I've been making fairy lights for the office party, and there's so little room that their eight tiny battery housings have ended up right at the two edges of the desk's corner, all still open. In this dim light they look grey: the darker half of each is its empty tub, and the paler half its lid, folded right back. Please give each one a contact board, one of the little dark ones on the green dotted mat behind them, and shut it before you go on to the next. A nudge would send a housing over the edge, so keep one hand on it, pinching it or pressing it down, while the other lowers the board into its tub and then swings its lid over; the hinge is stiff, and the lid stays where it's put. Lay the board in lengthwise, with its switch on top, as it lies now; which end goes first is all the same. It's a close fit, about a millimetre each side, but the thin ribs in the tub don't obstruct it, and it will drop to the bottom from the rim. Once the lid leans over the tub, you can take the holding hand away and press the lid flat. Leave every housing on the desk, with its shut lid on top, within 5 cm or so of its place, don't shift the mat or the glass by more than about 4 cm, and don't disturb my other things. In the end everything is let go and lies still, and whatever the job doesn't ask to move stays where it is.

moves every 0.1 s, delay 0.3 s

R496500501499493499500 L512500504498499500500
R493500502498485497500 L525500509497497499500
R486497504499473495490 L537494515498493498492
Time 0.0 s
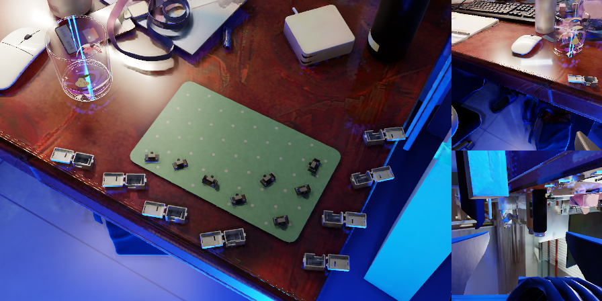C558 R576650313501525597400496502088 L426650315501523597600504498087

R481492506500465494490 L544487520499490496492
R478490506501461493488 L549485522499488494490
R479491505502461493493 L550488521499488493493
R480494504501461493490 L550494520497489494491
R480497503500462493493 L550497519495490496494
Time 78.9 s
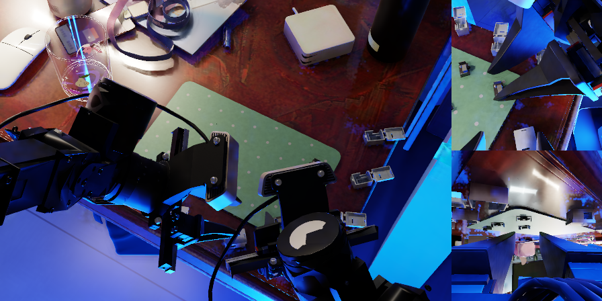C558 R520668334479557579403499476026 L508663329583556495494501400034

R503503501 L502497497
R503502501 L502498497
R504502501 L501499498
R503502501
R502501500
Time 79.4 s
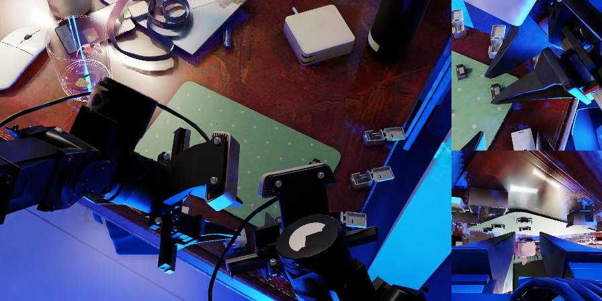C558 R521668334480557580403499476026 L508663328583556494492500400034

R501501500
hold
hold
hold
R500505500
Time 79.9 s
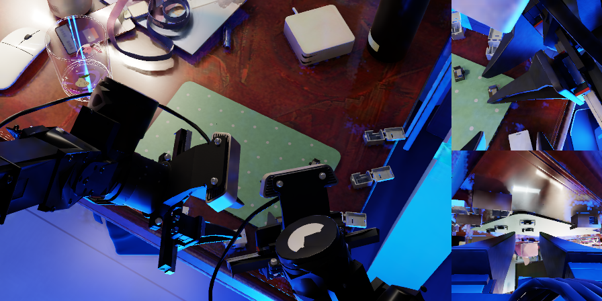C558 R521669334482557580403500478026 L508663328583555493492500400034

R500511500
R500508500500500500487
R499502501500500500487
R500500501500500500493
hold
hold
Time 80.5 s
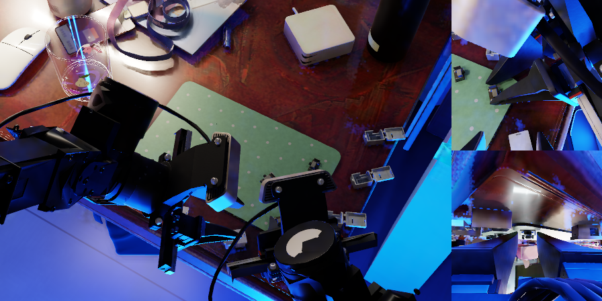C558 R521671334482557580402500478018 L508662328583555493492500400034

hold
R501494499500501501506
R501487497
R506482491501505506500 L510501496
R510480485501508510500 L520502493
R517486477501513515500 L530502490
R521492471502516519500 L533503490
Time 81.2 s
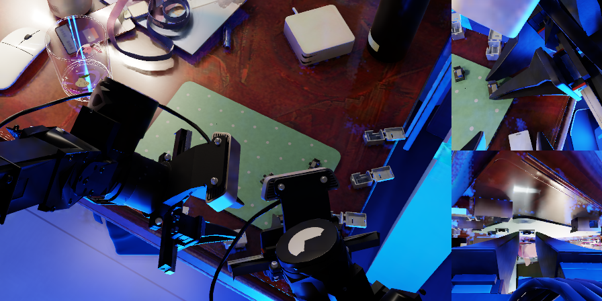C558 R522668333482556581402498479017 L509663328583555493492499400034

R519498474502516517500 L529506492
R515498481502514516500 L523510495502497500500
R511497487502511513500 L516510498502497500500
R509498490501508510500 L512509500
R506504494501505506500 L509508500
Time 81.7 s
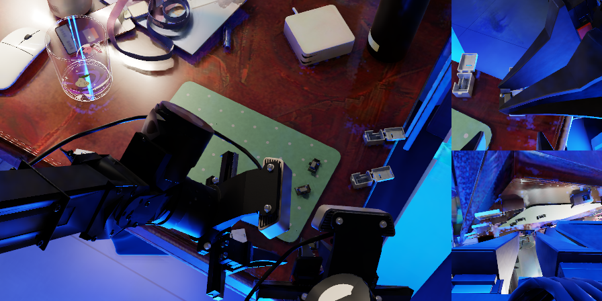C558 R529664322486550586403475498017 L522665321583555490489499401034

R504510496500503503500 L507507501
R502509498 L506507503
R501506499 L505508503
R500503500 L505507503
L505506503
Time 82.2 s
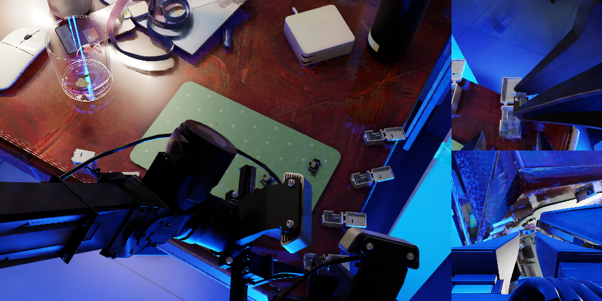C558 R532666318488547587407464507017 L527669319583555492491499400034

L503503504
L502501504
L501500504
L501500504
L501500503
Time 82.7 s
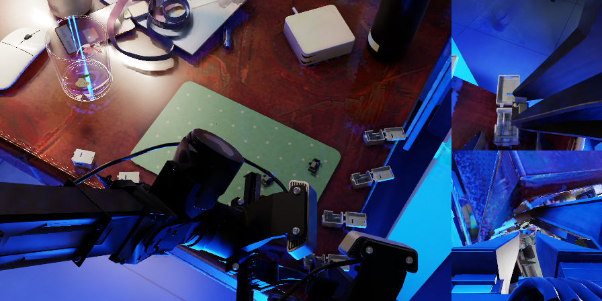C558 R532667318488547587407464507017 L529672319583555492491499400034

L501500503
L500500502
hold
hold
hold
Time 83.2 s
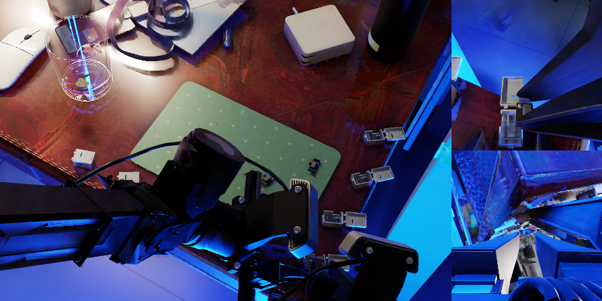C558 R532667318488547588407464507017 L529672320583555493492500400034

hold
R499499504 L500500500500500500474
R498499509 L500500500500500500474
R496500508 L500500500500500500486
R495501505 L500500500500500500494
R497503502 L500500500500500500494
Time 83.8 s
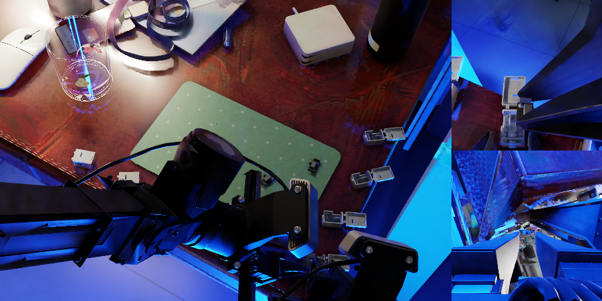C558 R532667319489547588407464508017 L529672320583555494492501400019

R497503501 L500500500500500500494
R498502500
R498501500
R498501500
R498501500
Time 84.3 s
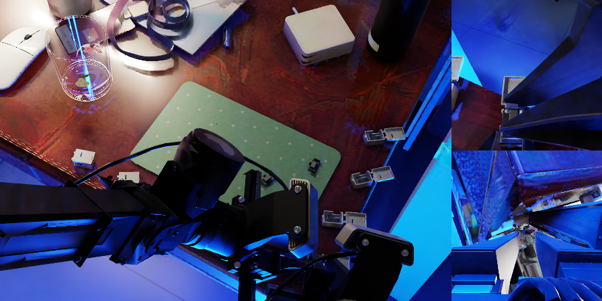C558 R532668320489546588407464508017 L529672320583555494492501400015

hold
hold
hold
hold
R500499500501500500514
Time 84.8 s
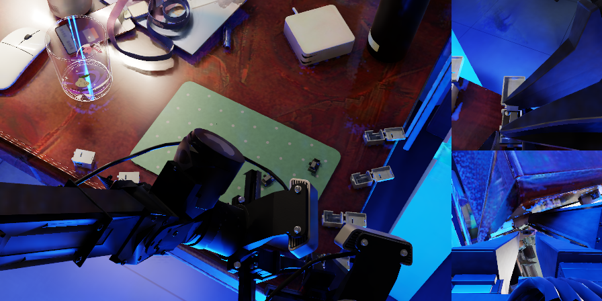C558 R531668320488547588407463507017 L529672320583555494492501400015

R500498500501501500506
R505496500
R510495499
R522499498494495503485
R532504496488489507485
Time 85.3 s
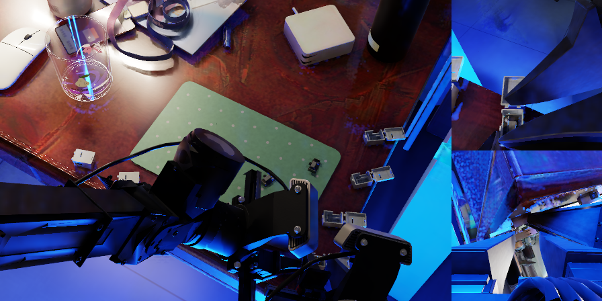C558 R531667320488546588407463507024 L529672320583555494492501400015

R525507494488488507486
R514510492490489504494
R505508494494493502500
R500504496498496500500
R498502498
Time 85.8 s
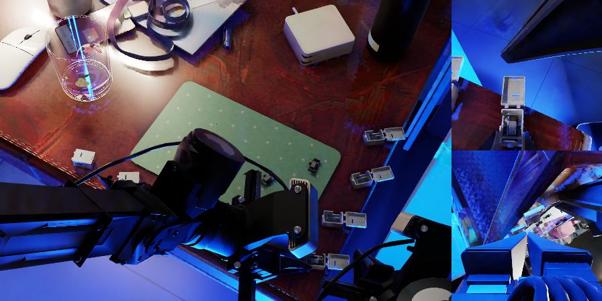C558 R543667320477553582411455504000 L529672320583555494492501400015

hold
hold
hold
hold
R499505500
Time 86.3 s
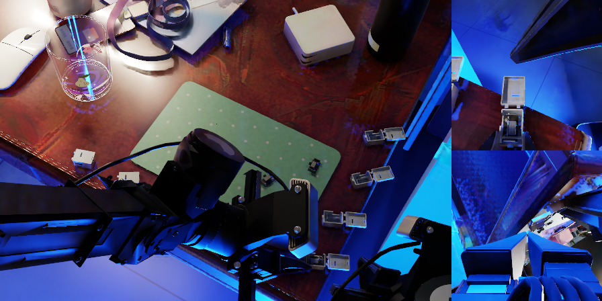C558 R543668319473556579411454502000 L529672320583555494492501400015

R499511500 L500501500
R498510501
R497505501
R491500502501499501500
R485499502
R489496503
R494492503
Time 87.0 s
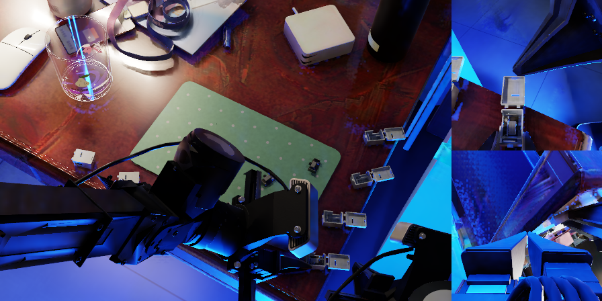C558 R542672319472556578411455500000 L529672320583555494492501400015

R494488502501501502500
R494485502
R492484502501501501500
R491486501500502500500 L500501498
R491491502500504498500 L500500498
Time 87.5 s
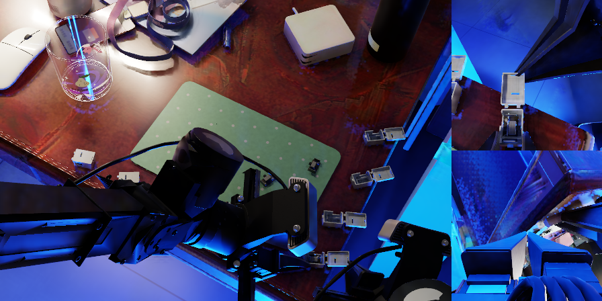C558 R540671319475556579410457502000 L529672320583555494493501400015

R492495502500506497500 L499499500
R491499503500505497500
R491502503500505498500
R493504502500504499500
R496503502
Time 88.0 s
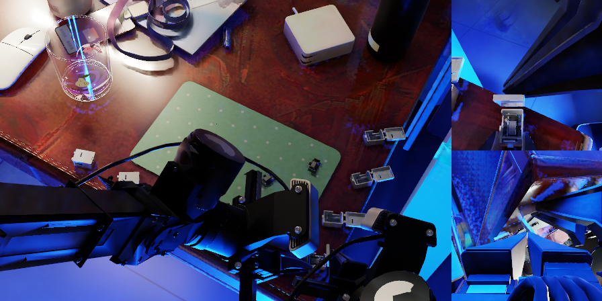C558 R534666320477556580409458504000 L529672320583555494492501400015

R498502502
R499501502
R500501501499501498500 L499499500500500500514
R500503500498500496500 L499500500500500500511
R501508497496499493500 L498495502500500500507
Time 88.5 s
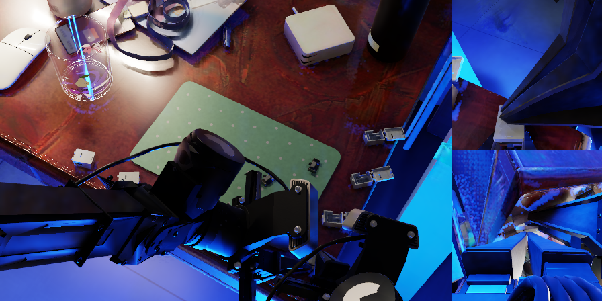C558 R532668321481556580409459506000 L529672320583555493492500400015

R501512494495499490500 L497489503
R502509495497500492500 L495484502
R503507496497500495500 L494481502
R502495500500501499500 L496487501
R500483504503502501500 L499494500
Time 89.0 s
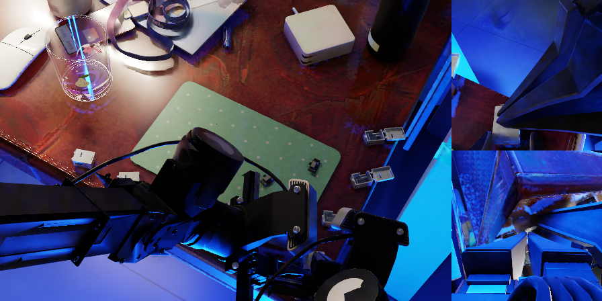C558 R530669321484559579407465507000 L528671319582556493492499400025

R505482503 L501498500
R512486500500501499500 L502497500
R512495498498501497500 L502497500
R506501498498500497500 L502497500
R501501499 L501497500
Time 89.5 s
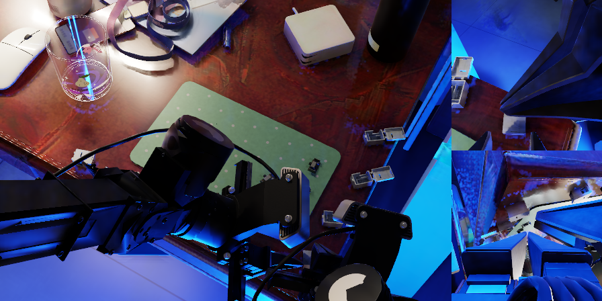C558 R531664321484557581407464507000 L526667320583556493492499400025

L501498500
L501498501
hold
hold
hold
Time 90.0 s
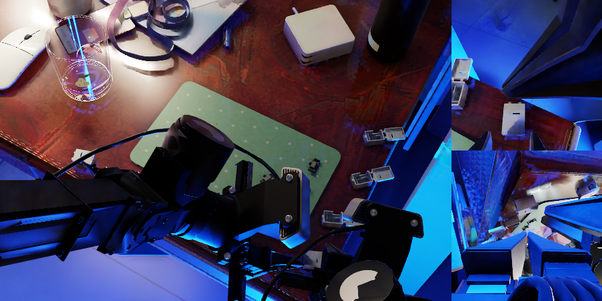C558 R533663321485558580406466507000 L526667320583555493492499400025

hold
L498493501
L496487502
R495500509502494498514 L487487506
R490500518504487495506 L478492509499501502500
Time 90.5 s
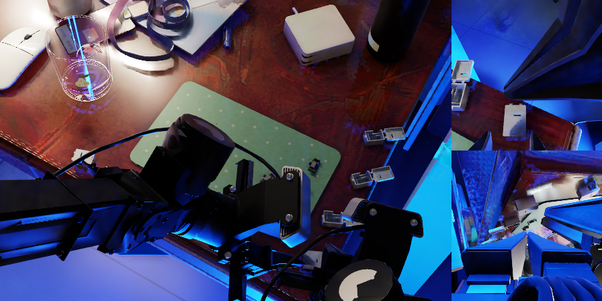C558 R533663321485559579406466507000 L526666320583555493492500400025

R481498529506476491510 L465499515499500503500
R475496536508470488508 L458502516499501503500
R472495539509466487518 L461503514
R472496538509465487512 L468503510
R476497531508470489506 L479502505
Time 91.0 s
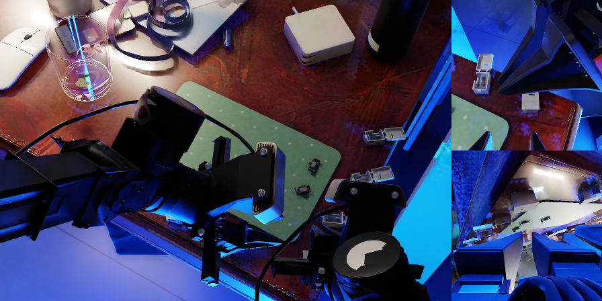C558 R530664329476558578404475489011 L517661326583555493491501400025

R479497523507474490500 L486501503499502501500
R484502516505481493500 L493501500
R488509511503485495500 L497502498
R493513506501490497500 L498503497
R494510504502493499500 L499503497
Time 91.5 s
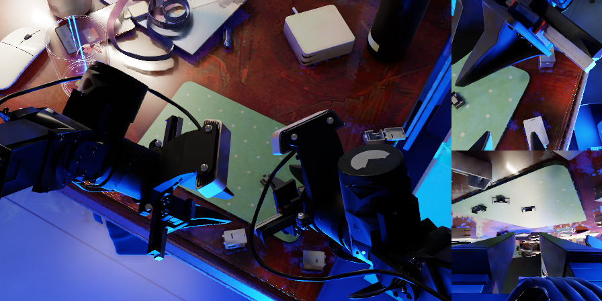C558 R520663345454557569415495447026 L505661331582557493491501400025

R495506502502496500500 L499503498
R496504501502497501500 L499502499
R497501500501498501500 L499502499
R497500499
R498500499
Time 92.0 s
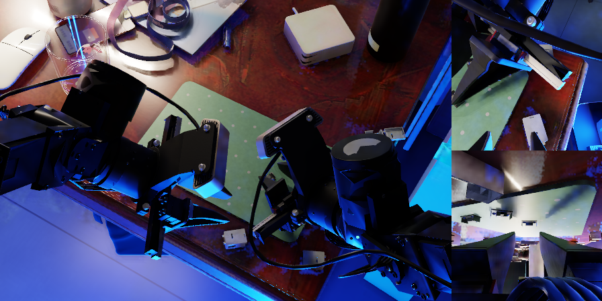C558 R518669348450558564421500439026 L505661331582557492490501400025

R498499499
R497499498
R498500498
R498500499
hold
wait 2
